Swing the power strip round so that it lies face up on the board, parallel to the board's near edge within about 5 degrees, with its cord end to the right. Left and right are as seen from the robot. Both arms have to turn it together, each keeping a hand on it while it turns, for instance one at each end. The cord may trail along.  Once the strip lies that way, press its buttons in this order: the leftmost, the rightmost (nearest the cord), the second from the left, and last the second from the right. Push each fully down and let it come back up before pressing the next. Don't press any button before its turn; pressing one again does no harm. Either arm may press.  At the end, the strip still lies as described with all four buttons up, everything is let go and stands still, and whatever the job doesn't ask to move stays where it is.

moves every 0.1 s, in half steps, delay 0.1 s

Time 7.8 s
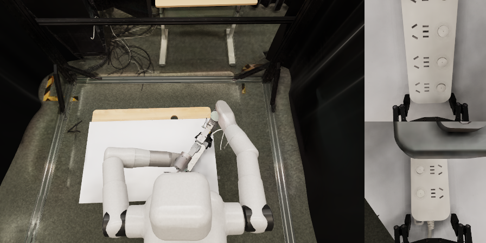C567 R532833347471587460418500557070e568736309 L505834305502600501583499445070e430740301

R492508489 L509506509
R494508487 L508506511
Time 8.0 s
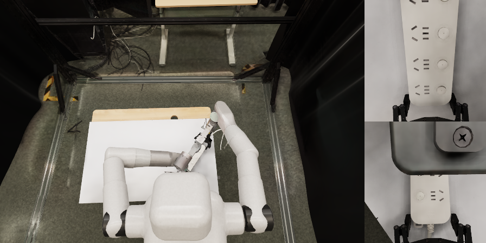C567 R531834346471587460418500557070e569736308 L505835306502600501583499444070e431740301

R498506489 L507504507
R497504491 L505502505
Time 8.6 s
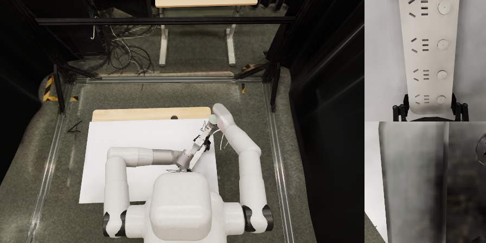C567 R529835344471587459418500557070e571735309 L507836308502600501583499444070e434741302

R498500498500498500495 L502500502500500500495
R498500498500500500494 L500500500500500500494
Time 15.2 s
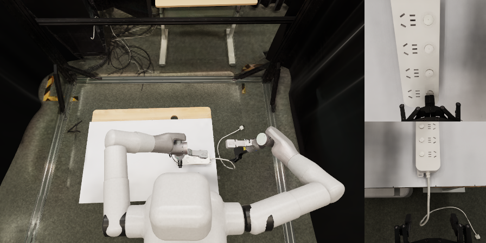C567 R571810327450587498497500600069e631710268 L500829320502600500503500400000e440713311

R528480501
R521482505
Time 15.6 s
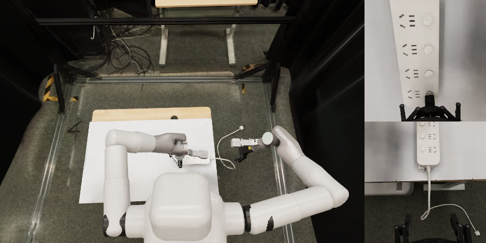C567 R575807327450587498497501600069e632709264 L501829320502600500503500400000e440713311

R512488504
R512488504
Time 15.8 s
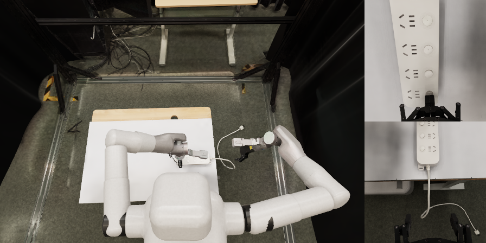C567 R577805327450587498497501600069e632708264 L501829320502600500503500400000e440713311

R510488504
R510490504
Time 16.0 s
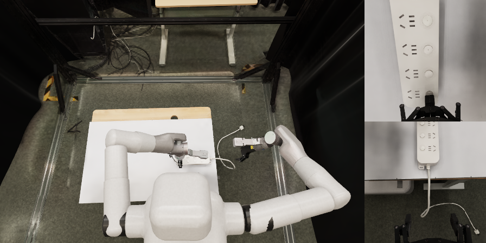C567 R578804327450587498497501600069e632708263 L501829320502600500503500400000e440713311

R510490504
R508494503
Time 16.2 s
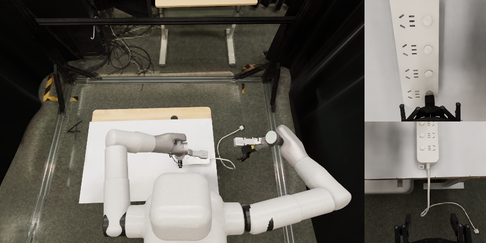C567 R578803327450587498497501600069e632708262 L501829320502600500503500400000e440713311

R504496503
hold
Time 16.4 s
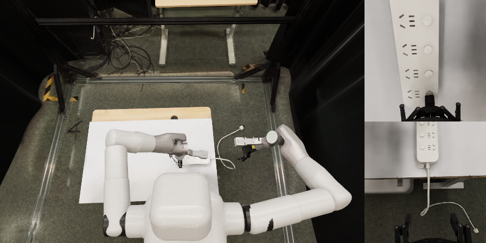C567 R579803327450587498497500600069e632707262 L501829320502600500503500400000e440713311

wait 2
L502504498
L504510499
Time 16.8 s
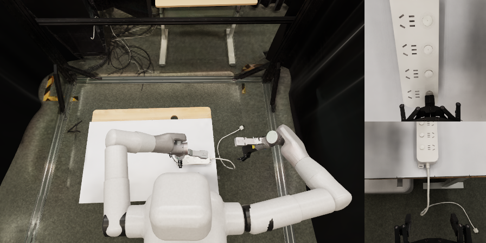C567 R579803327450587499497500600069e632707262 L501829320502600501503500400000e440713311

L504514499
L502510500
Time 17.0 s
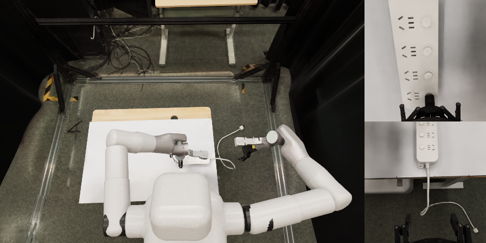C567 R579803327450587499497500600069e632707262 L501830319502600500502500400000e441713311

L500508502
L500508502
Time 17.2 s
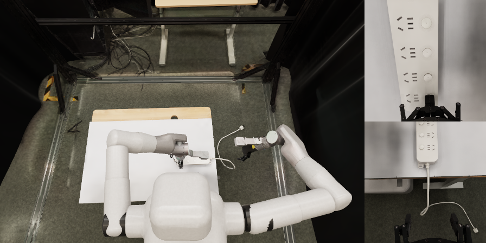C567 R579803327450587499497500600069e632707262 L502830320502600500503500400000e441714311

L498510500
L500510500
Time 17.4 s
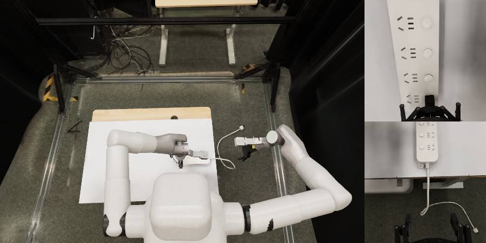C567 R579803327450587499497500600069e632707262 L502831319502600500503500400000e441714311

L500508502
L498508502
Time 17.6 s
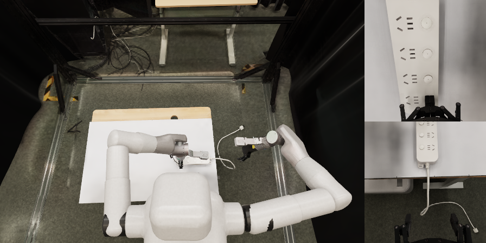C567 R579803327450587499497500600069e632707262 L502832319502600500503500400000e442715311

L498508502
L500500500
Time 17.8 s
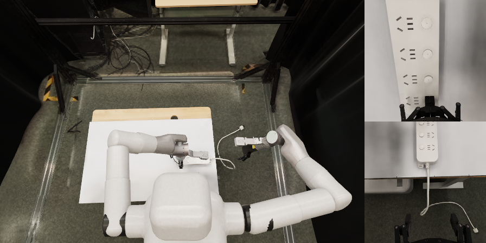C567 R579803327450587499497500600069e632707262 L502832319502600500503500400000e442715311

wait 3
L500492500
L502482502
L532480503
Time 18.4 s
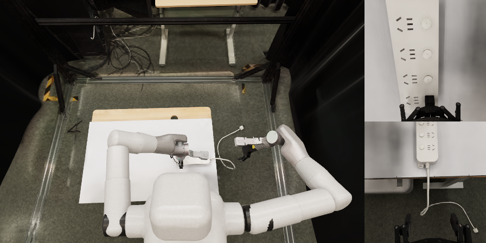C567 R579803327450587499497500600069e632707262 L502830319502600501502500400000e442714311

L558482503
L559486501
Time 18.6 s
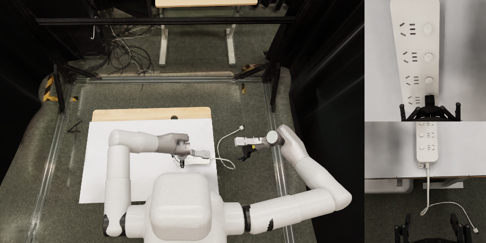C567 R579803327450587499497500600069e632707262 L505829320501600501503501400000e444714311

L557494501
L567498501
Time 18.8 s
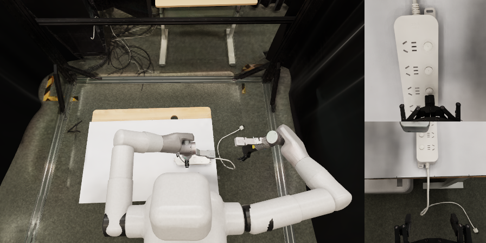C567 R579803327450587499497500600069e632707262 L511828320502600501502501400000e449715311

L575498498
L543500499
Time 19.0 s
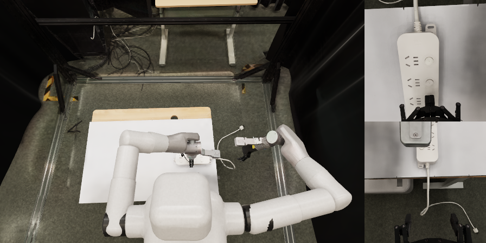C567 R579803327450587499497500600069e632707262 L518827320502600501503501400000e454716311

L535504500
L538506502
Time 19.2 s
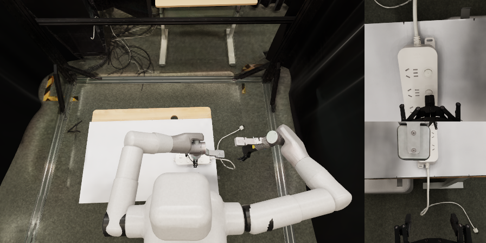C567 R579803327450587499497500600069e632707262 L523827321502600501503501400000e459717310

L543506499
L534504501
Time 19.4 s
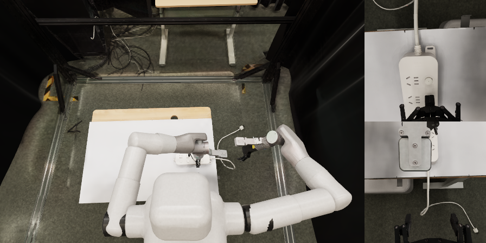C567 R579803327450587499497500600069e632707262 L527828321502600501502501400000e462719309

L527504496
L521510493
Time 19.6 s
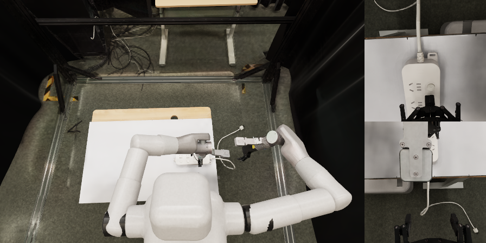C567 R579803327450587499497500600069e632707262 L530828321501600501502501400000e463724308

L515512494
L511512494
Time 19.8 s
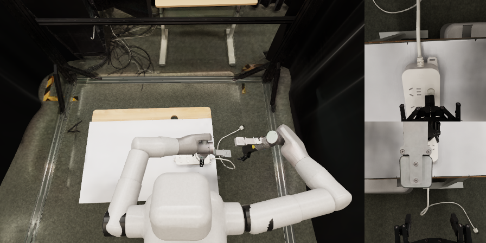C567 R579803327450587499497500600069e632707262 L532829321502600501502501400000e463727307

L511512496
L507508495
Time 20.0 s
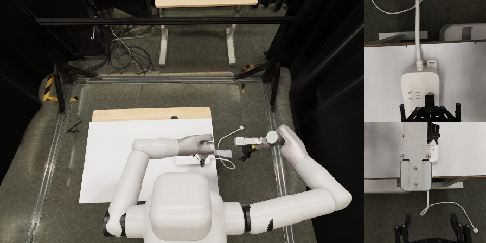C567 R579803327450587499497500600069e632707262 L532830321502600501502501400000e463730307

L503510492
L500512498
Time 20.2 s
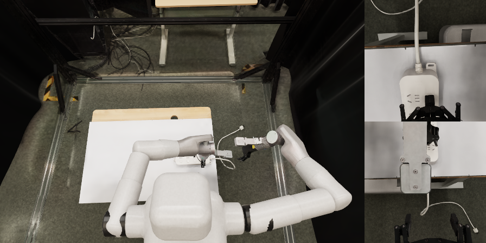C567 R579803327450587499497500600069e632707262 L533831321502600501502501400000e463732306

L500512500
L500508498
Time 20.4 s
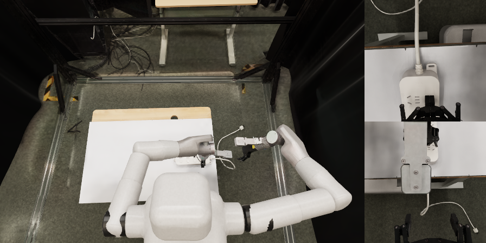C567 R579803327450587499497500600069e632707262 L533832321502600501502501400000e463734305

L498504498
L498504498
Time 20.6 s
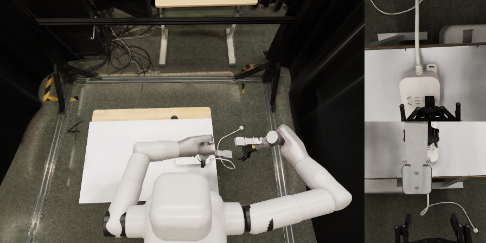C567 R579803327450587499497500600069e632707262 L533832321502600501502501400000e463734305

L498504498
L498504498
L498504498
L498504498
L498504498
L494496497
L493486495
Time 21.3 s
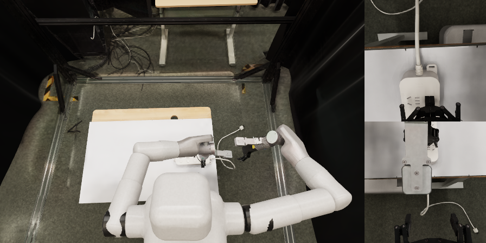C567 R579803327450587499497500600069e632707262 L533832321502600501502501400000e463734305

L464482496
L437482500
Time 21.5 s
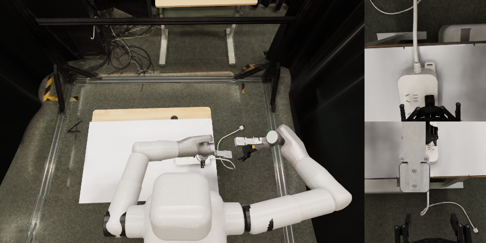C567 R579803327450587499497500600069e632707262 L532830320502600500502500400000e460734306

L441488503e445474515
L443496503e449474512
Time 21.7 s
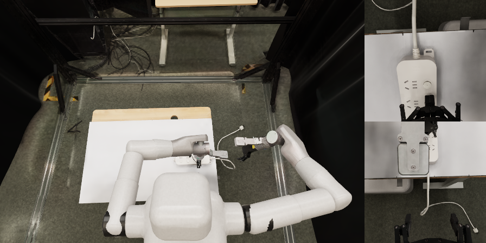C567 R579803327450587499497500600069e632707262 L526829320502600500503500400000e454732307

L433502503
L439504502
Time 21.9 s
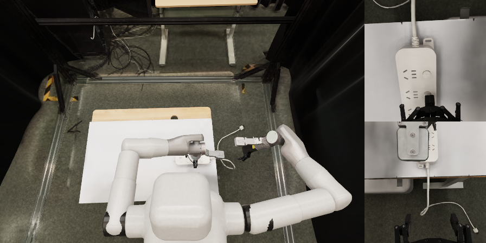C567 R579803327450587499497500600069e632707262 L520829320502600500502500400000e450730308

L462510500
L473516502e489480504
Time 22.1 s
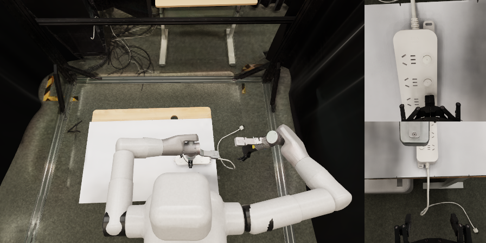C567 R579803327450587499497500600069e632707262 L515829320502600500503500400000e445729308

L482520501e503480507
L489518506
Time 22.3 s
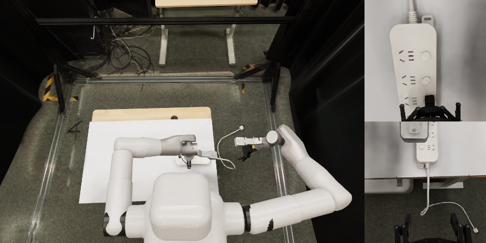C567 R579803327450587499497500600069e632707262 L513831319503600500503500400000e444728308

L495512503
L495508503
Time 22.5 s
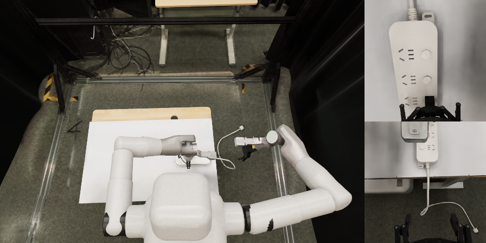C567 R579803327450587499497500600069e632707262 L512832319502600500502500400000e445727309

L497496504
L499486504
L518482503
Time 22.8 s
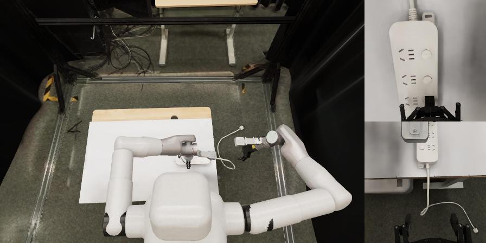C567 R579803327450587499497500600069e632707262 L512831319502600500502500400000e445727309

L536486504e539478506
L540492502e546476505
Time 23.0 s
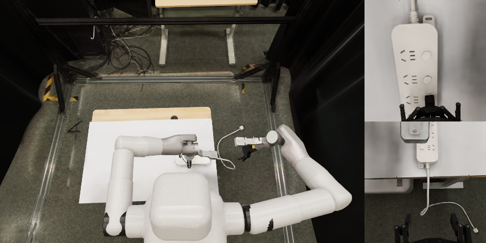C567 R579803327450587499497500600069e632707262 L516830319502600499503499400000e448725309

L525494510
L517502507
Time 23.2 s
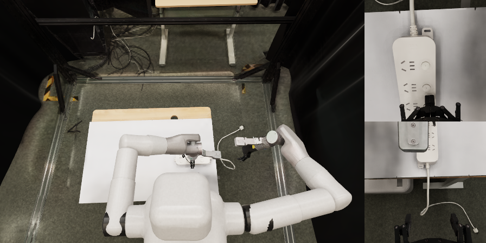C567 R579803327450587499497500600069e632707262 L519829320502600500502500400000e451724310

L513508504
L512512500
